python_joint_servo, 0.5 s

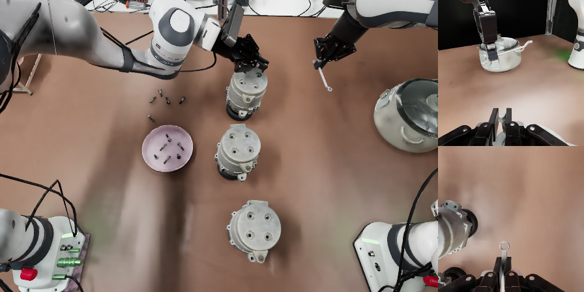R joints 30 2 -10 -120 14 124 6, 507 -288 252, -5 20 -98, 9 -97 -20, 7. L joints 0 58 -60 -88 -30 150 101, 517 -120 234, -20 -89 -41, -97 25 -7, 13. Camera -2 20 838, 37 -1 -93, 2 -100 2
right.servo_j([0.517, 0.034, -0.167, -2.101, 0.244, 2.156, 0.100])
right.gripper.move(0.007)
left.servo_j([0.008, 1.016, -1.042, -1.540, -0.520, 2.623, 1.763])
left.gripper.move(0.013)

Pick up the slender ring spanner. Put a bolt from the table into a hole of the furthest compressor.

right.servo_j([0.528, 0.027, -0.148, -2.154, 0.331, 2.248, -0.398])
right.gripper.move(0.000)
left.gripper.move(0.000)
